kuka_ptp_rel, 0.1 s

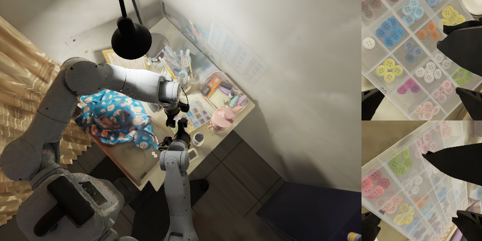R joints -68 -60 40 -109 -68 7 59, 451 -15 59, 59 31 -75, 46 63 62, 79. L joints -13 -73 51 -77 -107 41 -17, 445 66 45, -6 -21 -98, -79 -59 17, 79. Camera 304 -122 1172, 13 14 -98, 72 -69 0

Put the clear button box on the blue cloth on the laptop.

L: PTP_REL {A1 0.08, A2 -0.05, A3 0.02, A4 0.10, A5 0.04, A6 -0.01, A7 -0.06}
